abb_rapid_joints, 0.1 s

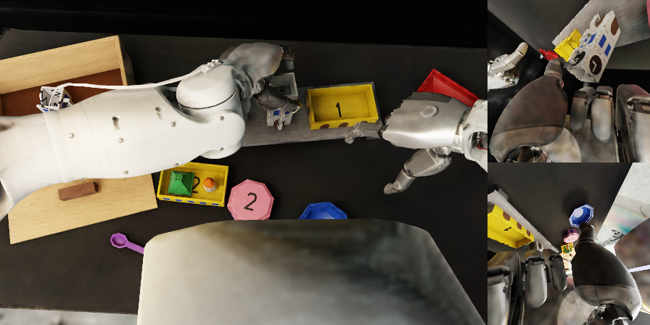R joints 121 -62 -44 106 -99 4 19, 387 -173 152, -12 18 -98, -82 -57 0, 89, tips -68 -38 200, -69 -145 201, -28 -75 100, -8 -78 93, 10 -86 82. L joints 92 -32 -14 94 -67 -13 -37, 511 -22 157, 9 -49 -87, 98 19 -1, 64, tips -55 59 198, -54 136 199, -26 77 97, -6 79 93, 13 86 84. Camera 175 37 783, 30 2 -96, 6 -100 0
T_ROB_R: MoveAbsJ [121.0,-62.5,-43.7,106.4,-99.1,3.8,19.0], vmax, fine, tool0;
T_ROB_R: g_MoveTo 89.1;
T_ROB_R: Set_thumb [-68.1,-38.4,200.5];
T_ROB_R: Set_index [-68.7,-144.6,200.9];
T_ROB_R: Set_middle [-28.3,-74.8,99.6];
T_ROB_R: Set_ring [-8.3,-77.8,93.4];
T_ROB_R: Set_little [9.9,-85.7,81.7];
T_ROB_L: MoveAbsJ [92.4,-32.4,-14.5,93.7,-67.3,-13.1,-36.5], vmax, fine, tool0;
T_ROB_L: g_MoveTo 64.4;
T_ROB_L: Set_thumb [-54.8,59.5,198.2];
T_ROB_L: Set_index [-53.7,136.1,198.7];
T_ROB_L: Set_middle [-26.0,77.3,97.3];
T_ROB_L: Set_ring [-5.5,79.4,93.1];
T_ROB_L: Set_little [13.1,86.4,83.9];

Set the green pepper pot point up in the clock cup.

T_ROB_R: g_MoveTo 91.8;
T_ROB_R: Set_thumb [-67.8,-39.3,200.7];
T_ROB_R: Set_index [-68.6,-144.4,201.0];
T_ROB_L: MoveAbsJ [92.9,-32.8,-14.3,94.2,-67.1,-12.8,-36.7], vmax, fine, tool0;
T_ROB_L: g_MoveTo 67.7;
T_ROB_L: Set_thumb [-54.7,59.7,198.2];
T_ROB_L: Set_index [-53.6,135.9,198.7];
